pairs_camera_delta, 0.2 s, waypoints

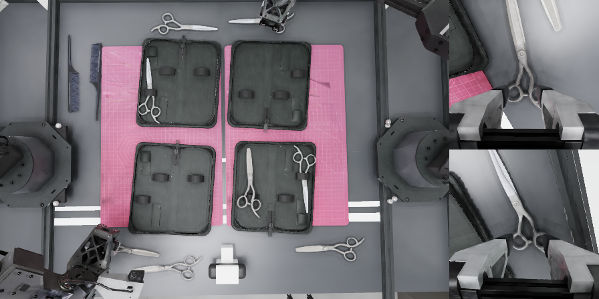R 123 -332 683, 1 6 100, 36 -93 5, 34. L -266 236 652, 0 4 100, -35 93 -4, 33. Camera 700, 0 -5 -100

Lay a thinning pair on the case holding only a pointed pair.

R: position x=-1 y=-1 z=-3 rotation rx=+0.2 ry=-0.2 rz=+0.3 grip=+2 | L: position x=-3 y=-1 z=+3 rotation rx=+0.5 ry=-0.5 rz=+0.3 grip=+1
